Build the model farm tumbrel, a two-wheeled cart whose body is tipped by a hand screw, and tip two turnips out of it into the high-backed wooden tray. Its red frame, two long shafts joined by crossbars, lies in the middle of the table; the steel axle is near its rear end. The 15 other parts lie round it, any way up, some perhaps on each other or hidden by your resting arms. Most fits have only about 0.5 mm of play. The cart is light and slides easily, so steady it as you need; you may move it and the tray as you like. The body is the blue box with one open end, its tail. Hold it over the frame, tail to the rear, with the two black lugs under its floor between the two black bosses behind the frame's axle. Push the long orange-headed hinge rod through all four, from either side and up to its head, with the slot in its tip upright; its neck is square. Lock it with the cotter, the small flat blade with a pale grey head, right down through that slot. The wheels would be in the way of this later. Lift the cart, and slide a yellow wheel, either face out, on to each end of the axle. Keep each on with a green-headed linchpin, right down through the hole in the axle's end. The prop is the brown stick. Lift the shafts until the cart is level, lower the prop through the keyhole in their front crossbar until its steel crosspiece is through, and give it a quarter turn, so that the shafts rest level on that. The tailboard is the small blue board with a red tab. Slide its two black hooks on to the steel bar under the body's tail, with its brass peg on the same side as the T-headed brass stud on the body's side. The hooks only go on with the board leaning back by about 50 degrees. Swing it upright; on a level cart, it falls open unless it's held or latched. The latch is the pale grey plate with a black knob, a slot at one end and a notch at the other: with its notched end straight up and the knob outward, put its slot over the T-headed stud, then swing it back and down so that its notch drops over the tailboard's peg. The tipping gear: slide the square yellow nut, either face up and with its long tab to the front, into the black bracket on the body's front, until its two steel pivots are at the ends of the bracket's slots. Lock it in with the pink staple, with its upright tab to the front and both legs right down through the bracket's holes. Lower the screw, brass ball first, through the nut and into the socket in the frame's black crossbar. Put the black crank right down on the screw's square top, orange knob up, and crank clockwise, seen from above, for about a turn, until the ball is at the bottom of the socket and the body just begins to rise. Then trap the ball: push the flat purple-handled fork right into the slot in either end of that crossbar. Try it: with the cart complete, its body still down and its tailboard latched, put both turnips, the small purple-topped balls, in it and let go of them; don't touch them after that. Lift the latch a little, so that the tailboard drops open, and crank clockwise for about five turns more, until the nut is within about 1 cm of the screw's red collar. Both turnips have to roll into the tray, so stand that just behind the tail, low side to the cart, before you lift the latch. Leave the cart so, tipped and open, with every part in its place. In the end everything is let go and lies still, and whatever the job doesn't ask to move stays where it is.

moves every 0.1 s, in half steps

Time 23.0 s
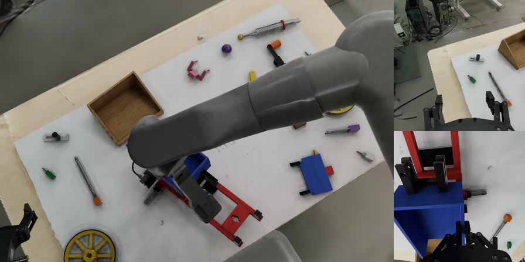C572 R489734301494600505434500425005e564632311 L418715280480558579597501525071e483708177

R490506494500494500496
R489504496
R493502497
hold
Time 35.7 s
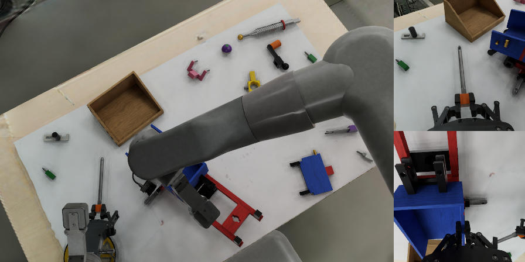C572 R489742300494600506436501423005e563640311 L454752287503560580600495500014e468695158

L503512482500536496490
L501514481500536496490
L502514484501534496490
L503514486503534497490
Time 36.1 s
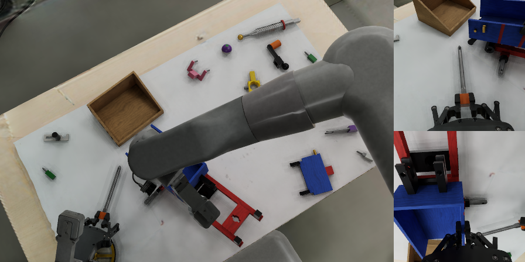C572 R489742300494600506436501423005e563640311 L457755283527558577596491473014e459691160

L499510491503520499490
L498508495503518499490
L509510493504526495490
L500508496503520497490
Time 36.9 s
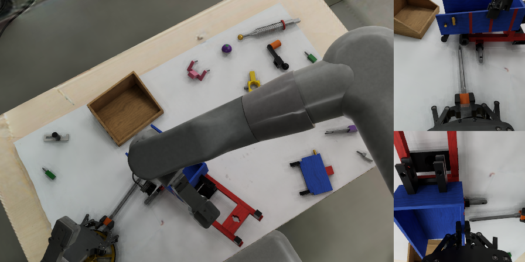C572 R489742300494600506436501423005e563640311 L459758280554552567581489443014e453691170

L509502504504520495490
L504500506503512497490
L500500506
hold
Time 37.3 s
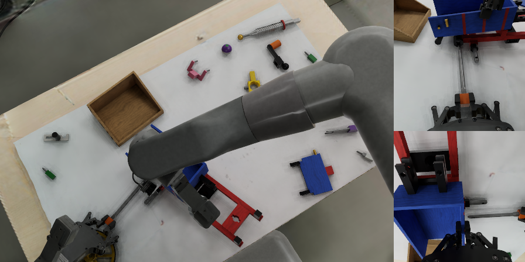C572 R489742300494600506436501423005e563640311 L460758280559550564577488438014e452691175

hold
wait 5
R501500498501500503496 L497498503
R501500498504500506496 L496498505
L497500503
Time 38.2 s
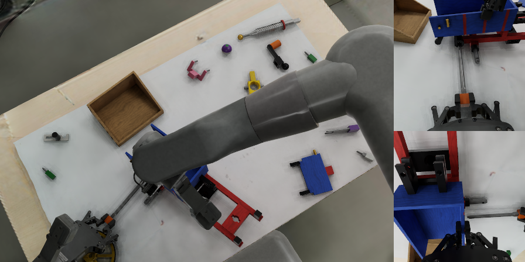C572 R489742299492599508436501423005e564640311 L460758281559550564577489437014e452692175

hold
hold
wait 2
R499498502 L500500500501502498490
L499500502
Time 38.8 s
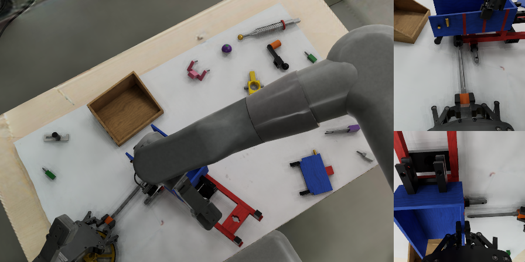C572 R489742299492599508436501423005e564640311 L460758281560549563576488437014e452692176

L499500504
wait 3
L502498501
L501498503
L506498507
L509500510
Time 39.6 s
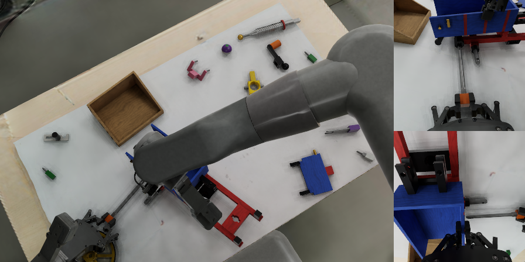C572 R489742300492599508436501423005e564640311 L460758282560549563576488437014e452692177

L511498511
L507498509
L505498509e491494505
L507500509e491494507
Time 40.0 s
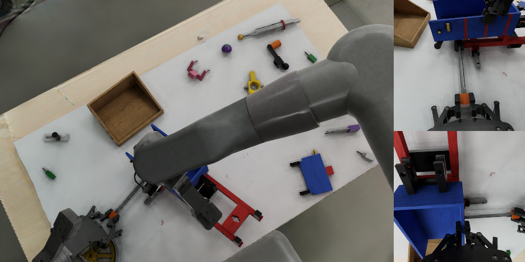C572 R489742300492599508436501423005e564640311 L462758284560549563576488437014e452692178

L506500507
L507500509
L509500510
L509500510
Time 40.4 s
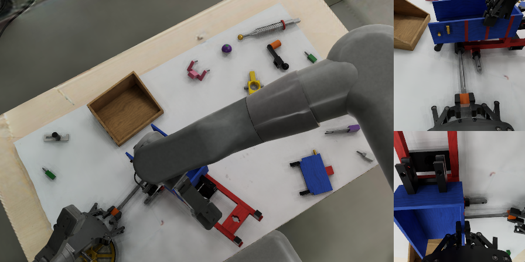C572 R489742300492599508436501423005e564640311 L463758286560549563576488437014e452692179

L509500510
L509498510
L511498511
L511500511
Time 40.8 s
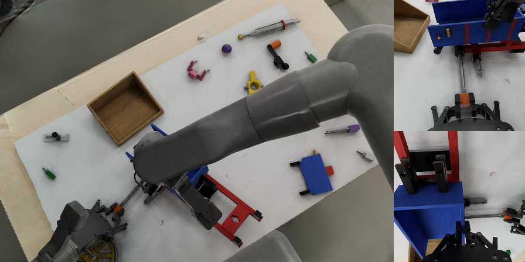C572 R489741300492599508436501423005e564640311 L465758287560549563577488437014e452692180

L511500511
L513500511
L513500511
L513500511
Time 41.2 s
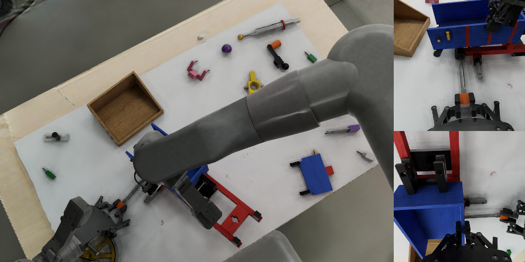C572 R489741300492599508436501423005e564640311 L466758289560549563577488437014e453693181

L513500511
L513500511
L513500511
L513500511
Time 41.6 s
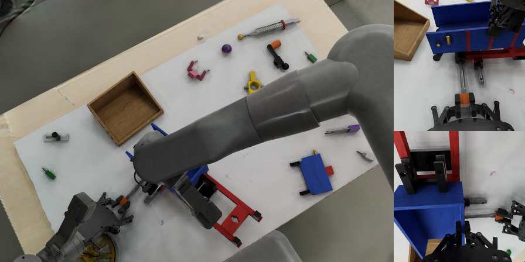C572 R489741300492599508436501423005e564640311 L468758292560549563577488437014e453694182

L511500511
L511500511
L513500511
L513500511
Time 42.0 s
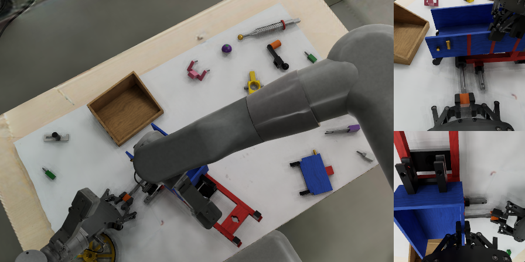C572 R489741300492599508436501423005e564640311 L469758294560549563577488437014e454694184

L513500511
L513500511
L513500511
L512500509
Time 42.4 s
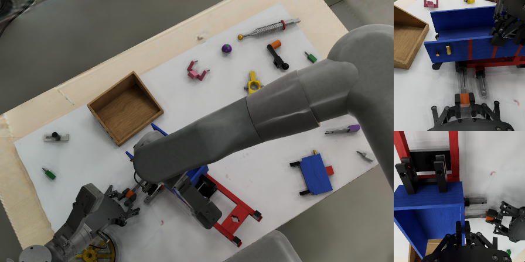C572 R489741300492599508436501423005e564640311 L471758296560549563577488437014e454695185

L512500509
L513500511
L513500511
L513500511
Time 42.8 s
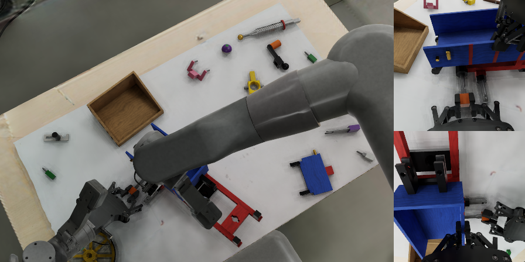C572 R489741300492599508436501423005e564640311 L473758298560549563577488437014e455695186

L513500511
L513500511
L513500510
L513500510
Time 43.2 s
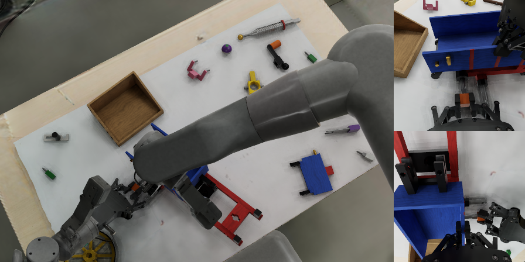C572 R489741300492599508436501423005e564640311 L474758300560549563577488437014e456696188

L513500511
L513500511
L513500511
L513500511
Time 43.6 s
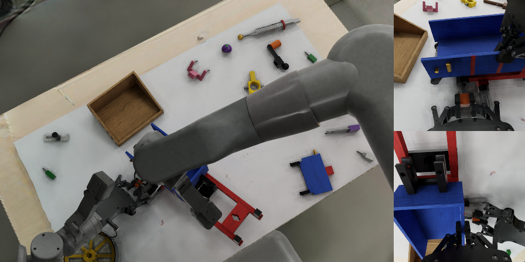C572 R489741300492599508436501423005e564640311 L476758302560549563577488437014e456696189

L513500511
L513500510
L512500509
L512500509
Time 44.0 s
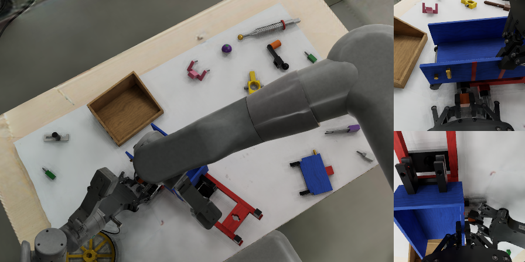C572 R489741300492599508436501423005e564640311 L478758304560549563577488437014e457697191

L512500509
L510500506
L509500506
L509500506
